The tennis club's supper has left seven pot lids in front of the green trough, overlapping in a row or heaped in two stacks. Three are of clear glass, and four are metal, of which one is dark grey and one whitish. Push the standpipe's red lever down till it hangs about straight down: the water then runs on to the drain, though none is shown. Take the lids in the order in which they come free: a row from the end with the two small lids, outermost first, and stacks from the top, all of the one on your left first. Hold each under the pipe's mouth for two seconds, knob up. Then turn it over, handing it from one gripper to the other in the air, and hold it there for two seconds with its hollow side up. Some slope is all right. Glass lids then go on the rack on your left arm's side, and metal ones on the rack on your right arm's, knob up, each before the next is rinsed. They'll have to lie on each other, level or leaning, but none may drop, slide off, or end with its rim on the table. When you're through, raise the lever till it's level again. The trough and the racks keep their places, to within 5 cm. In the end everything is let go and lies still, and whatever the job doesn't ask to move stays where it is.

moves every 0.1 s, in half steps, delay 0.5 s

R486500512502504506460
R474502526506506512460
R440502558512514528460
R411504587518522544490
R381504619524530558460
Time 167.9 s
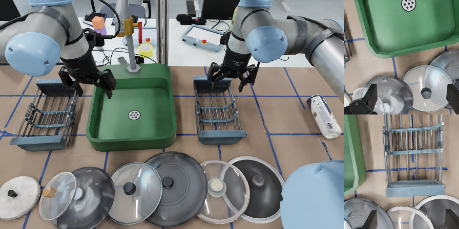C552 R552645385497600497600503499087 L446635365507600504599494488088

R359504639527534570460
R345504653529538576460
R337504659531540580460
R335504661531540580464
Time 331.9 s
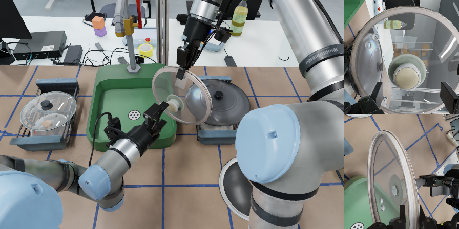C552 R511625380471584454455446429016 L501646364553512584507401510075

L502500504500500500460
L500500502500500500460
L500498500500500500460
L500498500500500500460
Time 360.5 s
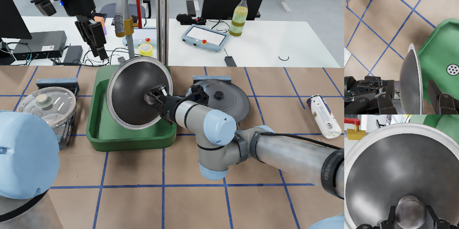C552 R489645377443547567531588465042 L452607379523593473440536571046

R687540601434498443490
R691554604432498443490
R691564604432498441490
R687572599434498443490
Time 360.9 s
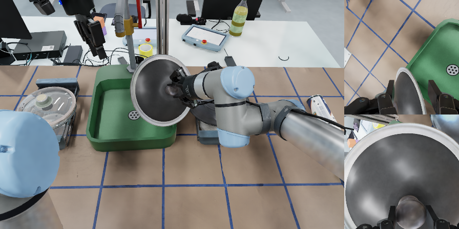C552 R507645388455571554547571447042 L452607379523593473440536571046

R679576595436498445490
R643590575448500456490
R610602557460500468490
R570598537474500480490
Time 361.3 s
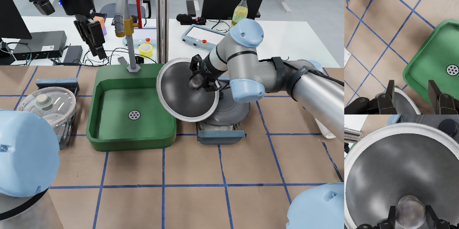C552 R529650400473591533560542432042 L451607379523593472440536571046

R542592520484500488490
R524574510492500494490
R512558504
R508540502
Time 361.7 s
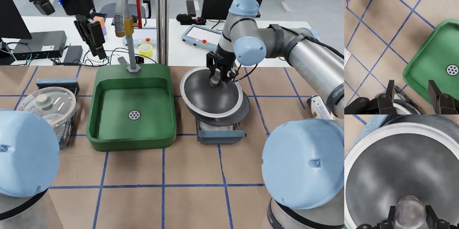C552 R550658412495600508567510426042 L451607380523593473440536571046

R504528500
R504518500
R504512500
R504510500
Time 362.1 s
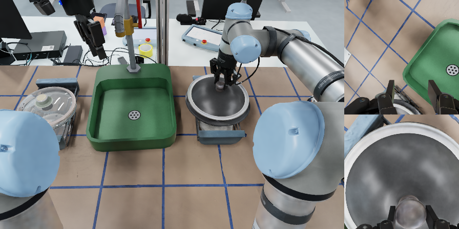C552 R556668415501600500567499426042 L451607380523593472440536571046

R502508500
R502506498
R502504498
hold
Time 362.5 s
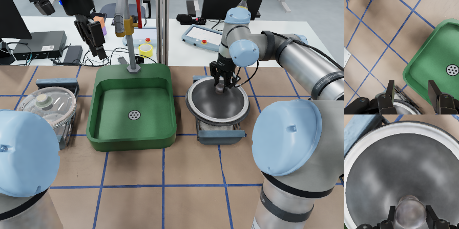C552 R556672415502600500567499426042 L451607379523593472440536571046

hold
hold
hold
hold
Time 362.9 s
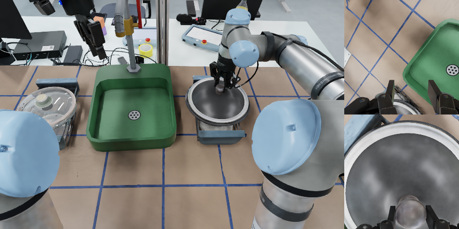C552 R557672415502600500567499426042 L451607379523593473440536571046

R498498500500500500528
R498498500500500500528
R498498500500500500528
R498498500500500500528
R500482502500500500523
R500466502500500500508
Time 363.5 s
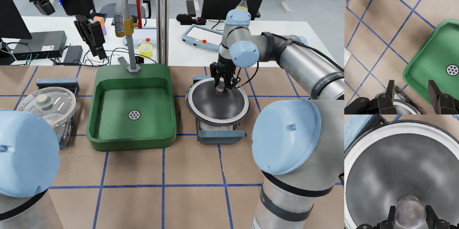C552 R557673415502600500567498426042 L451607379523593472440536571046

R494424506502500502500
R488388512504500504500
R452372542516498516460
R417370571528496528460
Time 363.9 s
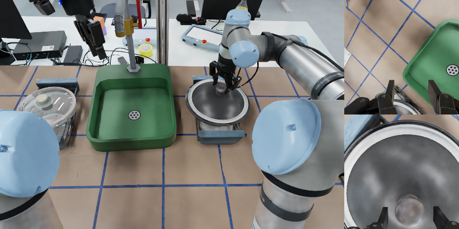C552 R557673415502600499567498426066 L451607379523593473440536571046

R385382599538494540460
R363394621546494546490
R351402633550492552460
R345410639552492554460
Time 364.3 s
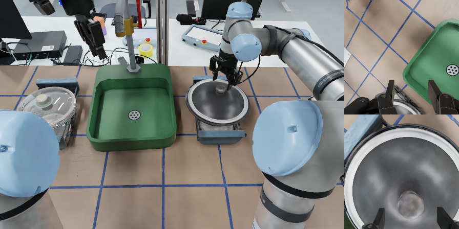C552 R556666416501600500567499426070 L451607379523593473440536571046

R341412641552492554470
R341414641552492556470
R339414641552492556482
R339414641554492556500
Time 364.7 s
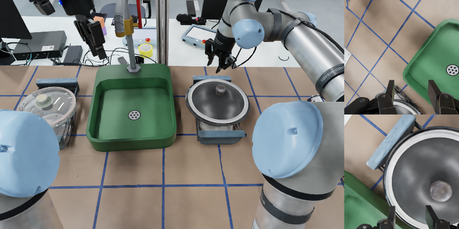C552 R544651427487598514567519428036 L451607379523593473440536571046

R339414641554492556500
R339414639554492556500
R341414639554490556500
R341416637554490554500
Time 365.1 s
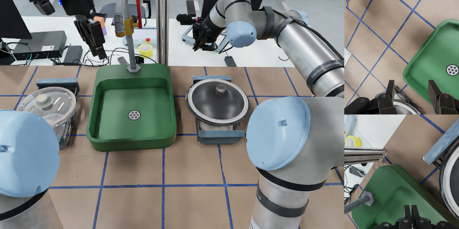C552 R526640444465587533561548437002 L451607379523593473440536571046

R349420629550492552500
R355424623548492550500
R381440599538494542500
R405452577532494534500
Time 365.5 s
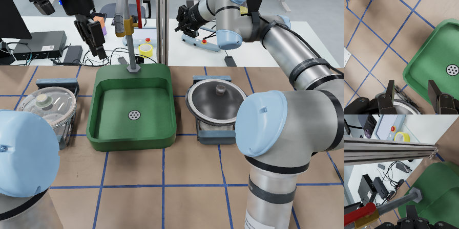C552 R506630461445567550548574453000 L451607379523593473440536571046

R438472548520496522500
R462484528512496514500
R478494514506498506500
R488498506
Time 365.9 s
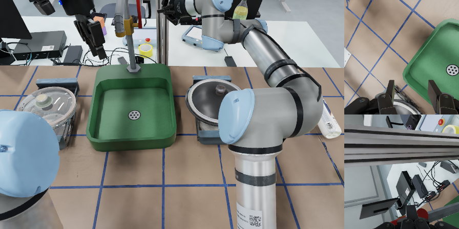C552 R488620478431542560531591472000 L451607379523593473440536571046

R494502502
R496504502
R498504500
hold
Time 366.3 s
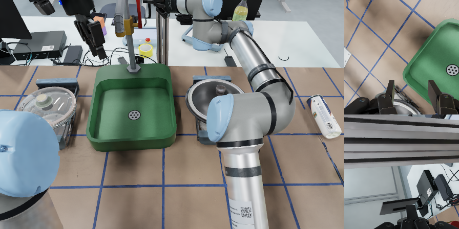C552 R479615485426528562521596482000 L451607379523593473440536571046

hold
hold
hold
R484500498
